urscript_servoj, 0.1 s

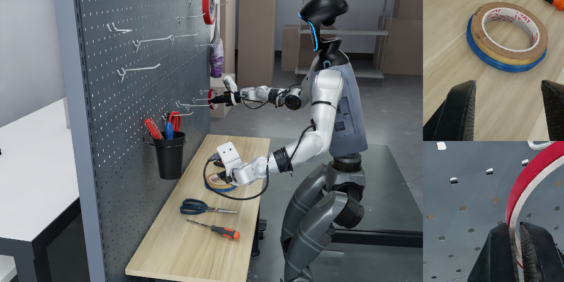R joints -43 -27 -20 27 24 19 7, 441 -297 210, 97 -11 -22, -14 -98 -16, 4. L joints -22 45 1 31 -28 2 -71, 270 195 124, 43 -80 -41, -79 -55 25, 32. Camera 45 1294 664, 23 -90 -36, -97 -24 0
servoj([-0.7533, -0.4721, -0.3477, 0.4761, 0.4111, 0.3376, 0.1227]) # right
rq_move(241) # right
servoj([-0.3820, 0.7917, 0.0097, 0.5386, -0.4808, 0.0405, -1.2462]) # left
rq_move(155) # left

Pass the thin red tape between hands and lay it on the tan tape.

servoj([-0.6214, -0.5043, -0.3904, 0.2419, 0.4923, 0.4559, 0.1735]) # right
rq_move(255) # right
rq_move(159) # left
